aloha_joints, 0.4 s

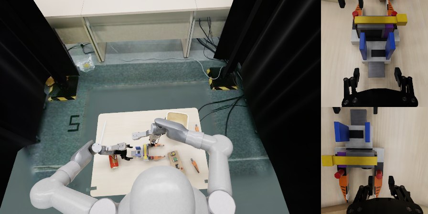R joints 74 14 -91 -79 26 56 51, 407 59 99, -1 25 -97, 100 4 0, 30. L joints -76 64 119 -85 -48 -17 -46, 354 202 56, 2 -76 -64, -100 -3 0, 68. Camera 48 -8 1299, 46 -1 -89, -6 -100 -2
[-1.330, 1.124, 2.085, -1.489, -0.842, -0.305, -0.802, 0.98, 1.286, 0.236, -1.591, -1.384, 0.452, 0.972, 0.891, 0.44]

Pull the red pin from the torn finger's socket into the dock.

[-1.330, 1.124, 2.085, -1.489, -0.842, -0.305, -0.802, 1.00, 1.287, 0.223, -1.631, -1.364, 0.515, 0.954, 0.829, 0.40]
